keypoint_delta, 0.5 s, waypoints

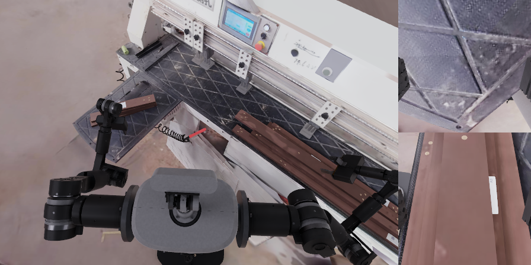R 670 1149 408, -53 72 45, 64 -1 77, 80. L -444 1215 620, -2 100 1, 100 2 -5, 80. Camera 1287, 1 89 45, 100 -1 0

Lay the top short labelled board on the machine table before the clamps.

L462479517554471512578501593
